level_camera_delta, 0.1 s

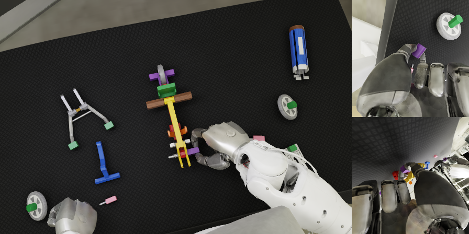R 55 896 145, -48 87 -10, 16 -3 -99, 12, tips -39 -87 192, -38 -106 193, -20 -77 100, 0 -78 94, 18 -84 82. L -263 894 -34, -50 86 -1, 11 8 99, 20, tips -42 83 192, -42 113 194, -22 77 101, -3 78 96, 16 84 85. Camera 940, 0 97 26, 100 0 0

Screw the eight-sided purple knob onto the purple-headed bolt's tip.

R500500500500500500488t500500500r500500500l500500500 L501500501500500500480t500500500r500500500
